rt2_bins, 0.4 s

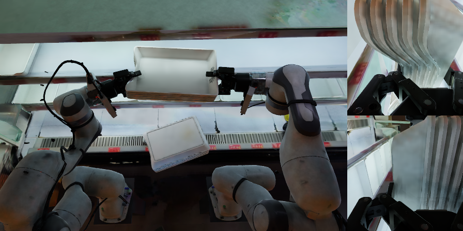R 347 -160 546, 17 98 -14, 1 14 99, 86. L 378 107 535, 37 -93 4, 1 -4 -100, 66. Camera -149 -26 1181, 47 0 -88, -2 -100 -1

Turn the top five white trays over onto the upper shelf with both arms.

0 144 128 116 128 128 128 37 144 128 116 128 128 127 127
